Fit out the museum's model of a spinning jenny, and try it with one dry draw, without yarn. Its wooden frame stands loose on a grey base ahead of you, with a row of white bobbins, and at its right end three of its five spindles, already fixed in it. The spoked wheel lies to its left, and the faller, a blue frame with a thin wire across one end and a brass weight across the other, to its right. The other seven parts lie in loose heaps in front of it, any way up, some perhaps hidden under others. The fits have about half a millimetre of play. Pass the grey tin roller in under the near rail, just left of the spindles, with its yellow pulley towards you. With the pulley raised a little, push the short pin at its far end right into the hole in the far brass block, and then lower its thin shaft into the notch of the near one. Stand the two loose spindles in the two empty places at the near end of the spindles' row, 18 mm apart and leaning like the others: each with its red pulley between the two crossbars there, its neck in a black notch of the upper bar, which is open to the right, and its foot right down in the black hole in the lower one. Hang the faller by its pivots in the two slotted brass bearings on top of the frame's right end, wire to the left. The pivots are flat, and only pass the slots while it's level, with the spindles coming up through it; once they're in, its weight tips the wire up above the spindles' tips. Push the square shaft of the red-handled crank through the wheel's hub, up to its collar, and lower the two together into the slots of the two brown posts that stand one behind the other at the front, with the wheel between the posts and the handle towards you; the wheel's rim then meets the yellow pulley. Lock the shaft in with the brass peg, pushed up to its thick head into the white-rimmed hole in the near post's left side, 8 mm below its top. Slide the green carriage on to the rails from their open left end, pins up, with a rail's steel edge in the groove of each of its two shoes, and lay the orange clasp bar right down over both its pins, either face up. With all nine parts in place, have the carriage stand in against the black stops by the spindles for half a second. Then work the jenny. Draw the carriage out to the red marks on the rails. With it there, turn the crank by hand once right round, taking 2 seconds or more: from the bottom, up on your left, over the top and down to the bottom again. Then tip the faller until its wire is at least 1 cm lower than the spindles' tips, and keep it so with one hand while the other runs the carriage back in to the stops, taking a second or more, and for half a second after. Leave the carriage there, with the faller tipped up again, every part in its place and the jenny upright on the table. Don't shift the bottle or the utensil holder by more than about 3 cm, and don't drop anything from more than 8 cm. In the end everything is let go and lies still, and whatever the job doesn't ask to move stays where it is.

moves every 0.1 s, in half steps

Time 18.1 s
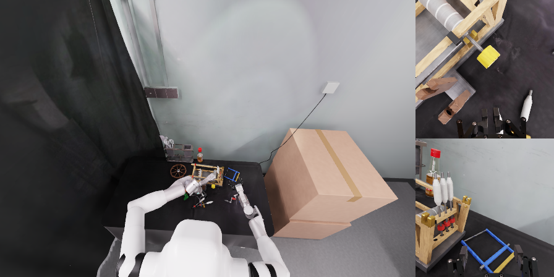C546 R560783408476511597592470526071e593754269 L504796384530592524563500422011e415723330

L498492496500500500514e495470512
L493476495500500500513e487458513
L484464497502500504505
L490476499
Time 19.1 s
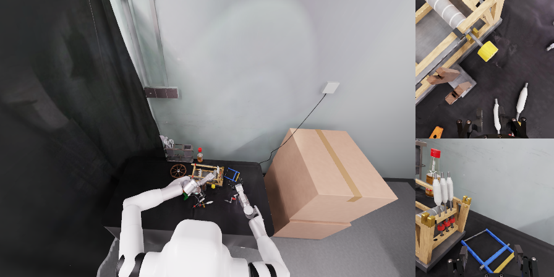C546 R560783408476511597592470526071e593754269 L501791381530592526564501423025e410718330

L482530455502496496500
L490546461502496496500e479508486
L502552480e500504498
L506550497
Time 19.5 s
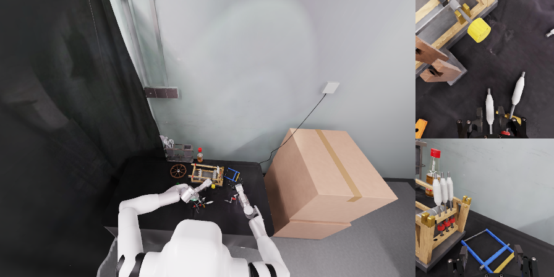C546 R560783408476511597592470526071e593754269 L500799376532591528566501425025e406720328

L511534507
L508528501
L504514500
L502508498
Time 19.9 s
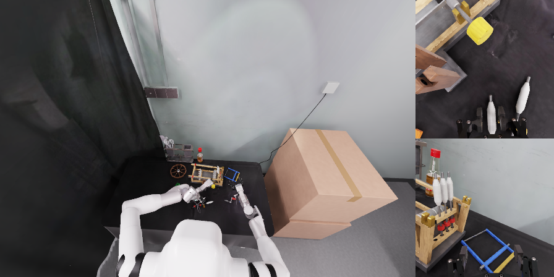C546 R560783408476511597592470526071e593754269 L501802377531591528566501425025e408721328

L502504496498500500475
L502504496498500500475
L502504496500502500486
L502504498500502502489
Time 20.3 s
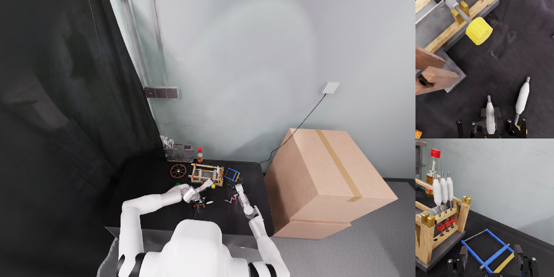C546 R560783408476511597592470526071e593754269 L501803377532591528565501424012e409721328

L500504498500500502489
L500502496498500500489
L498472496
L500442498
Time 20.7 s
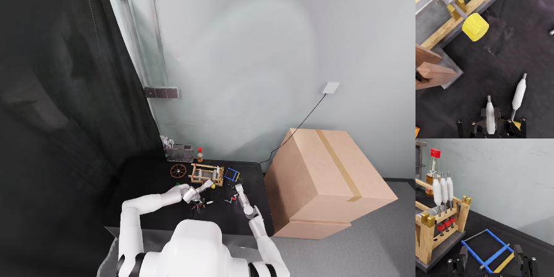C546 R560783408476511597592470526071e593754269 L500800376531592526565499424012e408721329

L503448510
L503476512
L500496504
L500496504
L500496504
L500496504
L500496504
L500496502
L500496502
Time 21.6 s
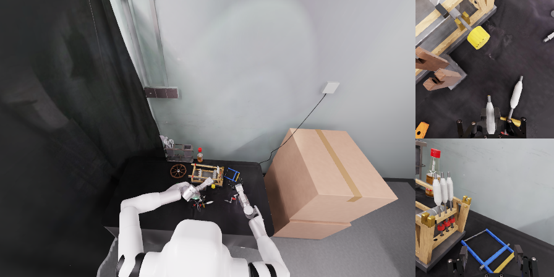C546 R560783408476511597592470526071e593754269 L501796377531591527565500424012e407719329

hold
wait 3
L471500493500518500490
L442502483500536500490
L411506476500552502490
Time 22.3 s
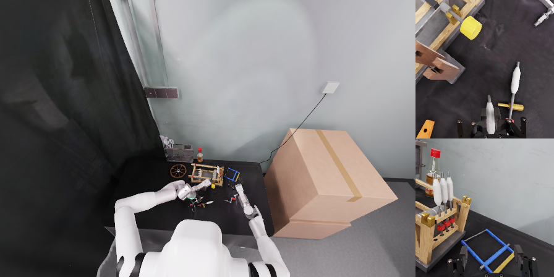C546 R560783408476511597592470526071e593754269 L494795374537591521550500413012e401714327

L407506468500564500490
L418504465500570500490
L432506464500570502490
L455504466500568500490
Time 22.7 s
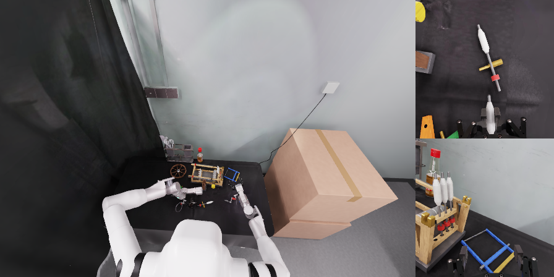C546 R560783408476511597592470526071e593754269 L481796366544590500501500400012e394702326

L465506467500568500490
L473506466500568500490
L477506464500568500490
L484520473500550500490
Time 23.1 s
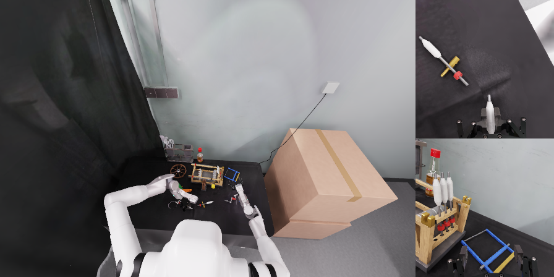C546 R560783408476511597592470526071e593754269 L476797359540590480454500411012e398699329

L490534483500534502490e521522510
L493534487498516502490e512526505
L501524492
L502512498
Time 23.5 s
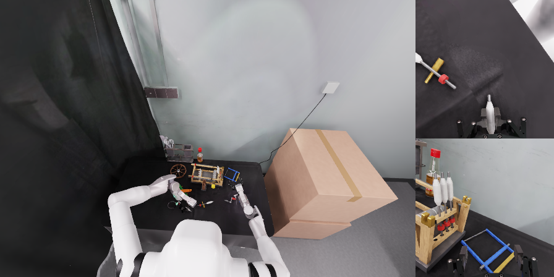C546 R560783408476511597592470526071e593754269 L475802358536590476445499416012e400702330

L502506498
L502504498500502500514
L502504498500502500514
L502502496500500500512
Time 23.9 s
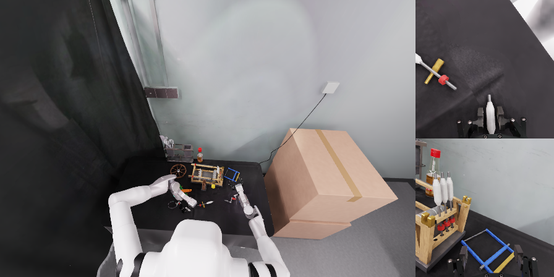C546 R560783408476511597592470526071e593754269 L475802358536590476445500417023e400702330

L500502496
hold
hold
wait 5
L496478502
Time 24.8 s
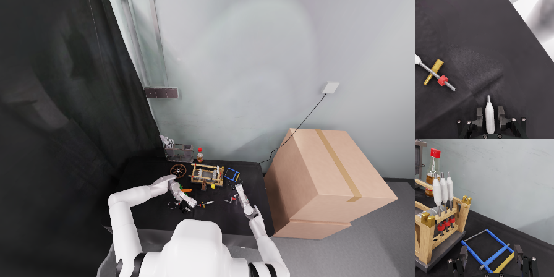C546 R560783408476511597592470526071e593754269 L475802357536590475445499417024e400701330

L491454507
L497442508516500521500
L507444505530500541500
L521456492537504553500
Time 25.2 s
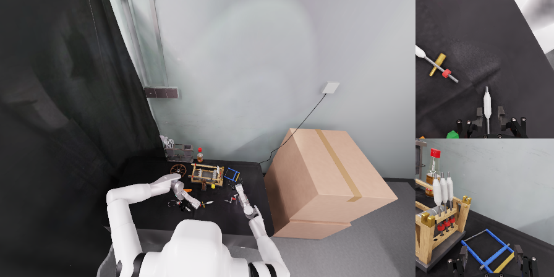C546 R560783408476511597592470526071e593754269 L473793358516598488447499415024e402693331

L523472490540504559500
L523482486530506547500
L519486488523506534500
L508492495512502519500
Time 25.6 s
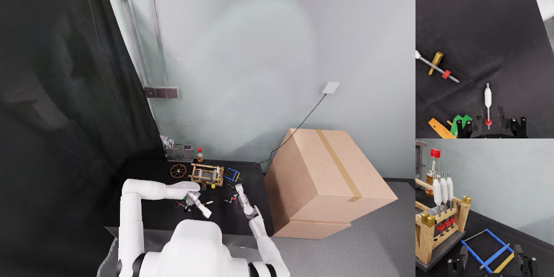C546 R560783408476511597592470526071e593754269 L477790356486599508446500416024e418685337

L506496497503502506500
hold
hold
hold
L498512502
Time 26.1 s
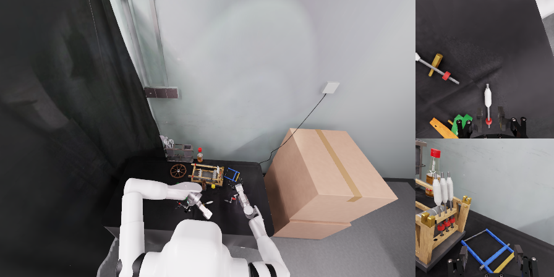C546 R560783408476511597592470526071e593754269 L477790356485598509446499416024e420685338

L496528504
L494546503
L492554501500498498500
L492548499
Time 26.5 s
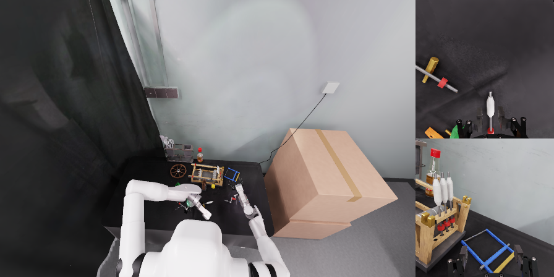C546 R560783408476511597592470526071e593754269 L476798357485598510446500416024e421690338

L492540501
L496530502
L498522498
L500512498
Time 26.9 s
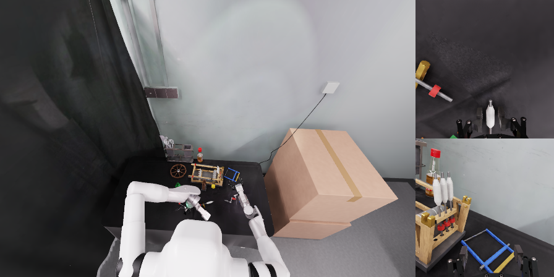C546 R560783408476511597592470526071e593754269 L475803358485598509447500415024e421694338

L500506498
L502502500500502500475
L502502500500502500475
L502500500500502500486
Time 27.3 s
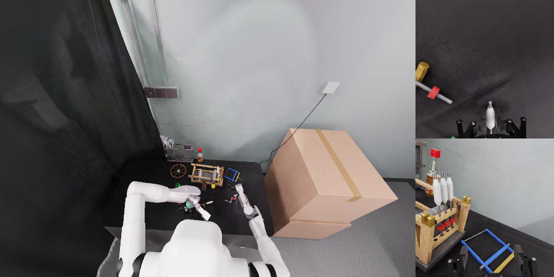C546 R560783408476511597592470526071e593754269 L475803358485598510446500416012e421694338

L500500498500500500489
L500500498500500500489
L500500500500500500489
L500482500
L500466500
L502444504
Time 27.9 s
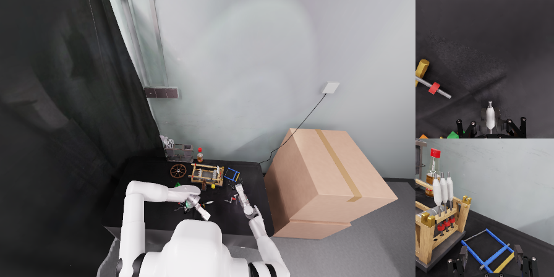C546 R560783408476511597592470526071e593754269 L474799357485598509446499416012e420691338

L502432504
L503454506
L503482506
hold
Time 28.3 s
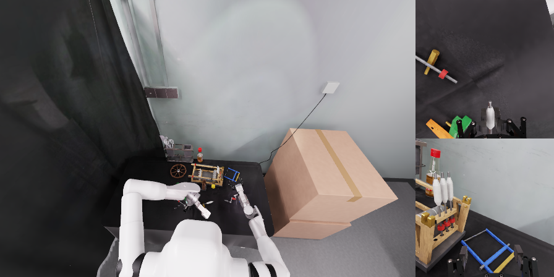C546 R560783408476511597592470526071e593754269 L475793358485598510446500416012e418687337

hold
L518486498503490486490
L536472495503478472490
L552460493504468457490
L564454492507462447490
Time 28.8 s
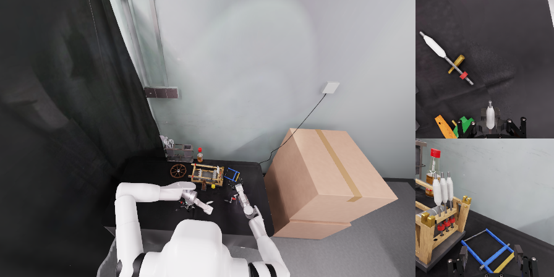C546 R560783408476511597592470526071e593754269 L483786357506599513463514408012e408692334

L566454498507458443490
L567456504505458443490
L566460518505458443490
L567464526505458443490
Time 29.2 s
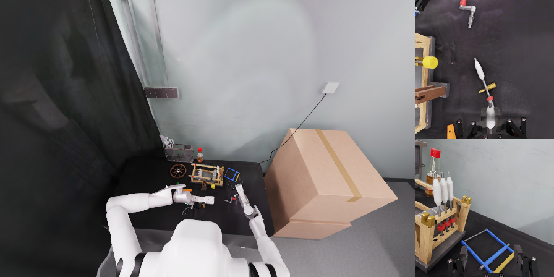C546 R560783408476511597592470526071e593754269 L498777361540588526501528404012e396709325

L566468536505458443490
L568470542505460443490e496582460
L567474552505458445490e511576467
L566476560505458445490
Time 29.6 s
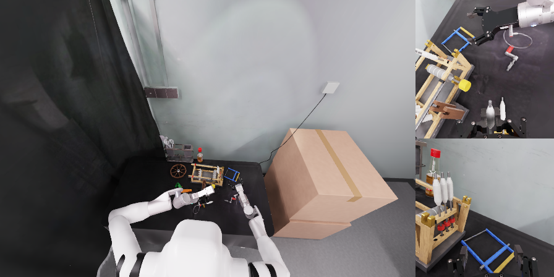C546 R560783408476511597592470526071e593754269 L512769372561564547541525412012e396727318

L568478564505460443490
L567482568505460445490
L569480572503460445490
L571478576503460445490
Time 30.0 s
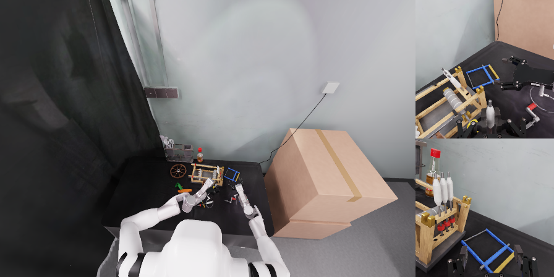C546 R560783408476511597592470526071e593754269 L526763388564535568571505430012e408742313

L570476580505458445490
L570476580505458443490
L556484563504468455490
L542492546501476470490
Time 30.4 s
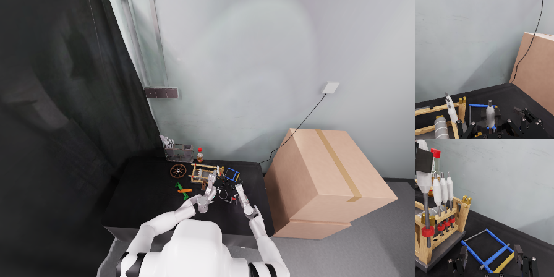C546 R560783408476511597592470526071e593754269 L538758403552511585584480450012e430751312

L521510550501488484490
L511526559
L479536560
L462534550
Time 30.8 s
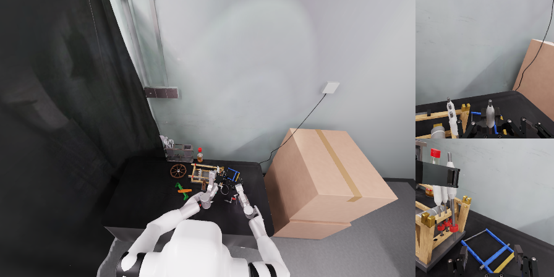C546 R560783408476511597592470526071e593754269 L539763413551508586584476452012e437750313

L459528532
L463518517
L482506506
L492504501
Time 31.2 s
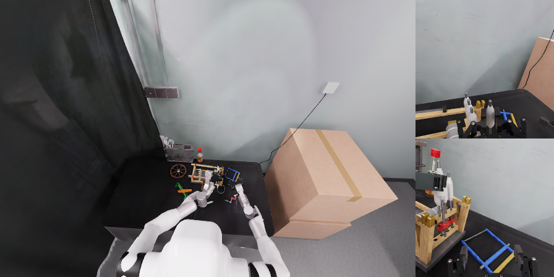C546 R560783408476511597592470526071e593754269 L533766416550508586585477453012e435750313

hold
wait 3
L496504500498492500490
L494510499496486500490
L500508496498490500490
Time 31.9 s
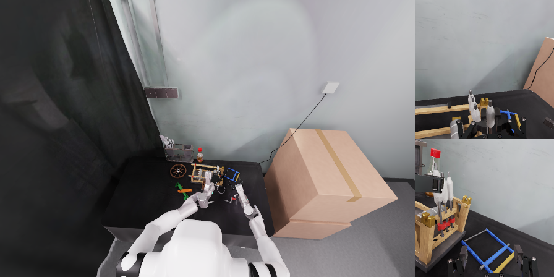C546 R560783408476511597592470526071e593754269 L532767416545510589588476458012e436751312

L498508496498490500490
L492512499498488500490
L494512497496490498490
L496510498498494500490
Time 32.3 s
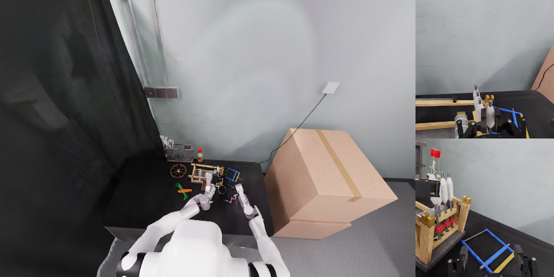C546 R560783408476511597592470526071e593754269 L530769416538511592590475465012e438752311

L494504499
L490504501e487494509
L488506501e485492509
L490502503
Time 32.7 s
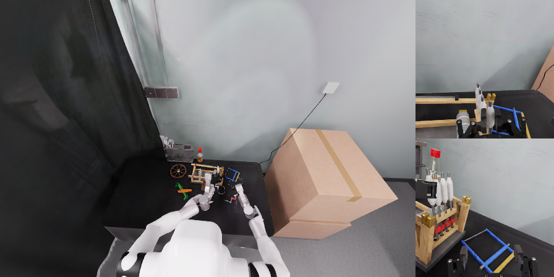C546 R560783408476511597592470526071e593754269 L529770415538511592590475465012e437751312

L486504503
L488506505
L490508505
L494512503
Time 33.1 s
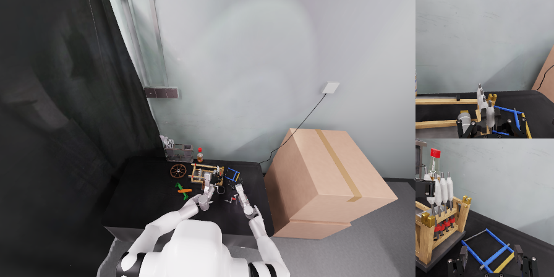C546 R560783408476511597592470526071e593754269 L528770416538510592590475465012e436751312

L496516502
L502516500
L504518500
L502516498
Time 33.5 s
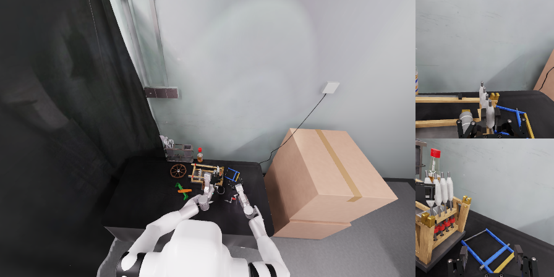C546 R560783408476511597592470526071e593754269 L528772416538510592591475466012e437751312

L502512496e499496506
L502508498e497494506
L502508498
L502506498
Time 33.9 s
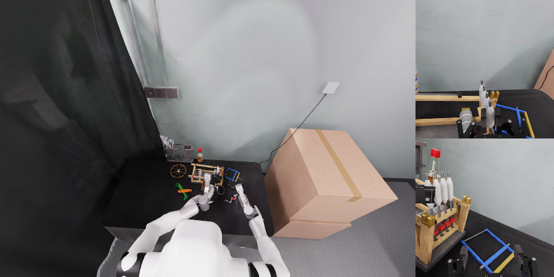C546 R560783408476511597592470526071e593754269 L528772416538510592591475466012e437751312

L500506498
L500506498
L500506498
L500504498498500500514
L500504498498500500510
L500504498500500500508
hold
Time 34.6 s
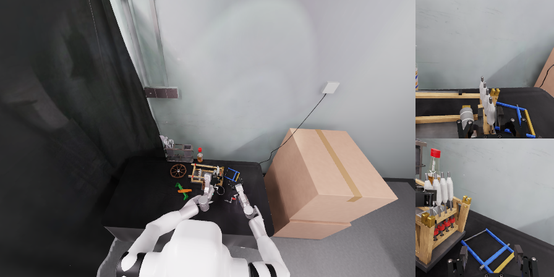C546 R560783408476511597592470526071e593754269 L528774416538511592591475466021e436751312

hold
L502496500
L497492488
L492488475
L480484454
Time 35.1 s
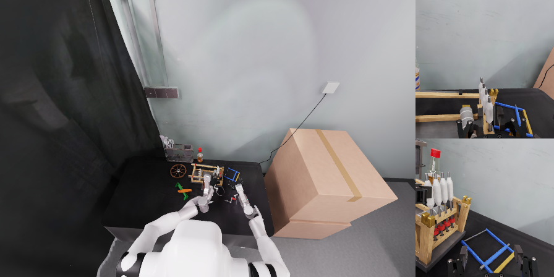C546 R560783408476511597592470526071e593754269 L527771412537511592591475466021e432751311

L472476436498502502500
L461488425486520521500
L451502422475538538500
L437500429474544545500
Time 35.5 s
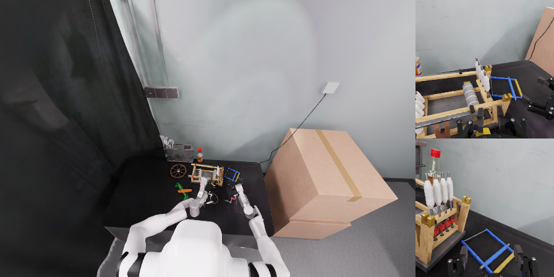C546 R560783408476511597592470526071e593754269 L519773396550532581587486452021e413748309

L440500435474546547500
L438502439476546548505
L436504442476546548505
L438514441474544549500
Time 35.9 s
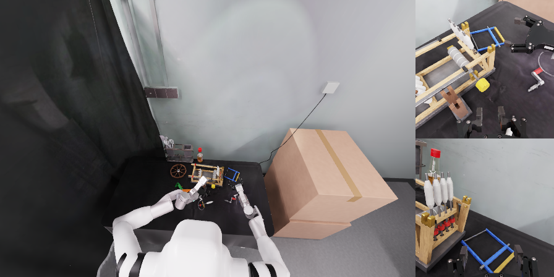C546 R560783408476511597592470526071e593754269 L507777381556565551567501426026e398733314

L438522441474544549500
L440538441472546549500
L437554444472546549500
L450550458479534538500
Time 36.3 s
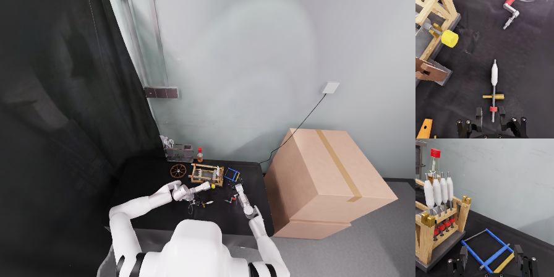C546 R560783408476511597592470526071e593754269 L495787367541589518538501408026e396720322

L463538471487526529500
L483520486493514517500e514460525
L494504501499502506500e505474514
L499496506
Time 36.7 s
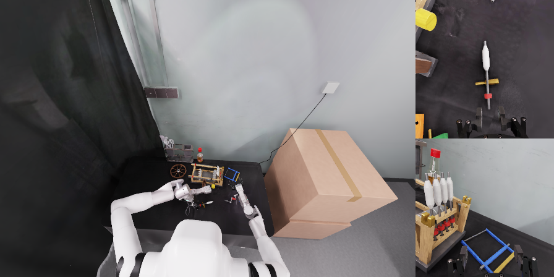C546 R560783408476511597592470526071e593754269 L492791364533594510531500405026e399714326

L500498504
hold
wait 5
L506512501
L510524503500500504500
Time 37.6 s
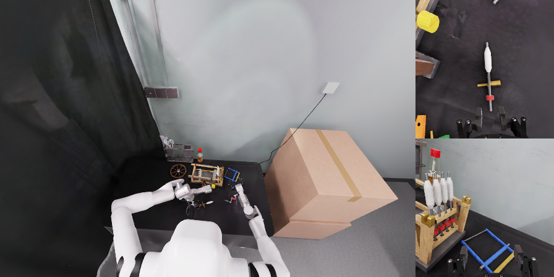C546 R560783408476511597592470526071e593754269 L493791365533594511531500405026e400714327

L514536499499498506500
L518542498499498506500e532502517
L514540497e526494516
L508532503
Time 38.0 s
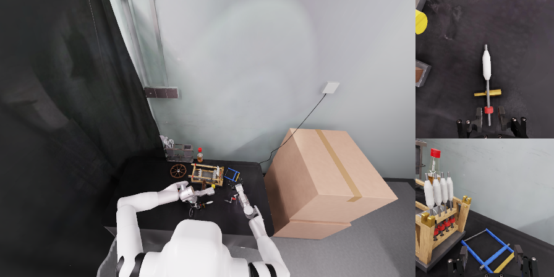C546 R560783408476511597592470526071e593754269 L496799365530595511532501405026e405715329

L504524504
L504518500
L502512498e507490505
L502506498e505488506
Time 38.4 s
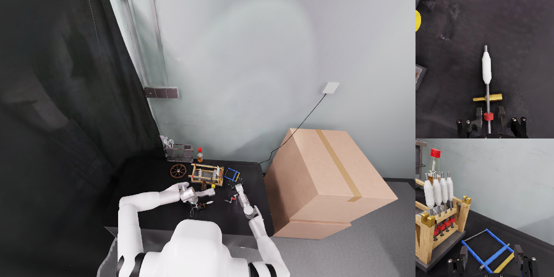C546 R560783408476511597592470526071e593754269 L497802365530595511532501405026e407715330

L498500502500500500474
L498500502500500500474
L498500500500500500485
L498500500500500500488
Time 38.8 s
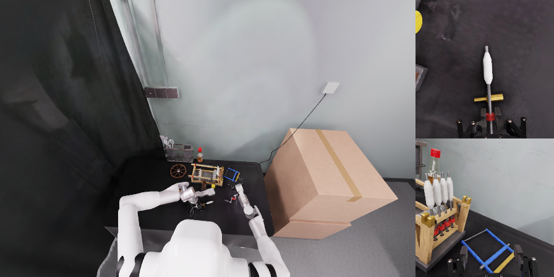C546 R560783408476511597592470526071e593754269 L497802365530595511532501405013e407713331

L498500500500500500488
L500500500500500500488
L500470500
L500440500
L505450506
L505480506
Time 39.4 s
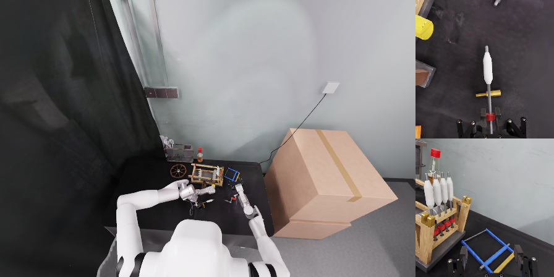C546 R560783408476511597592470526071e593754269 L497795365530595511532501405013e405710331

hold
hold
L476488502500512498490
L450478505500524496490
L413476516501536494490
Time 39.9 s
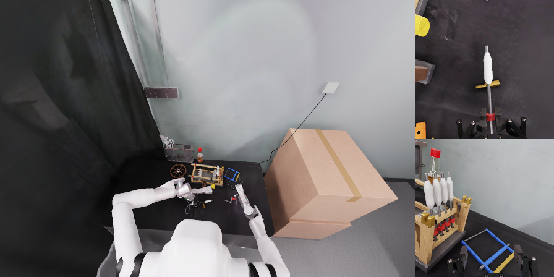C546 R560783408476511597592470526071e593754269 L491792365534594506518499402013e401705329

L395480518501544492490
L379498521501546494490
L381514521501546494490
L389536516499542494490
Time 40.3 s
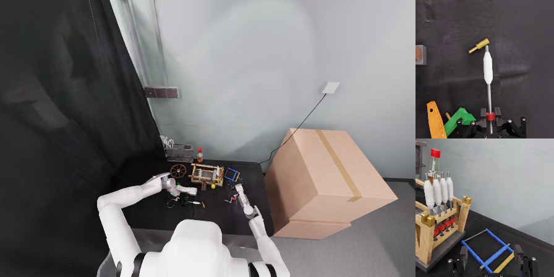C546 R560783408476511597592470526071e593754269 L469792368540591493483500401013e392697325

L399548515499538494490
L436552508498522496490
L468550503498508500490
L492536497
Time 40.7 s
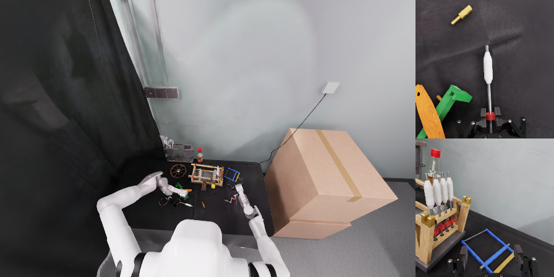C546 R560783408476511597592470526071e593754269 L458801370541590487469500405013e392700324

L498524498
L500512498
L500506498
L500504498500500500514
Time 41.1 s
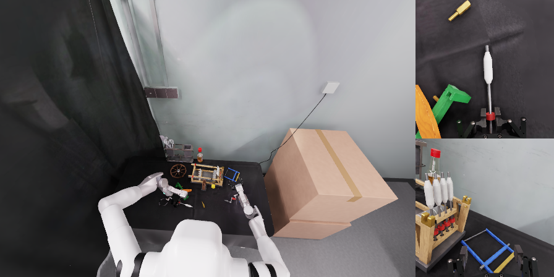C546 R560783408476511597592470526071e593754269 L458803370541590487469500405013e392701325

L500502498500500500514
L500502498500502500511
hold
hold
